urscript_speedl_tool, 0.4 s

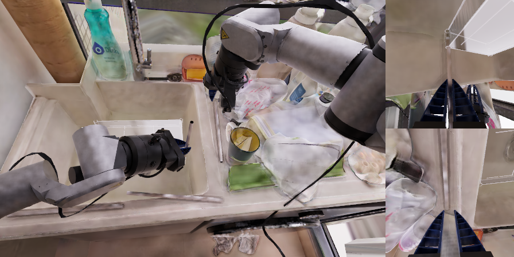R 140 481 451, -1 99 16, -100 -1 -1, 21. L 44 514 270, 65 60 46, -55 -5 84, 9. Camera 507, 10 83 55, 99 -12 0

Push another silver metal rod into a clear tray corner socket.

speedl(in_tool([0.015, -0.008, 0.018, 0.00, 0.08, 0.00]), a=5) # right
rq_move(203) # right
speedl(in_tool([0.001, 0.002, 0.000, 0.00, 0.00, 0.00]), a=5) # left
rq_move(255) # left
